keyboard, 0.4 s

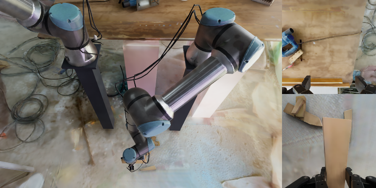R -70 1296 285, -1 99 12, 10 12 -99, 41. L -339 201 1000, 1 89 45, -100 0 3, 88. Camera 607, 0 84 55, 100 0 0

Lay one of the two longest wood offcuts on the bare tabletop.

R> a59 r106 s23 k1 e1 x40
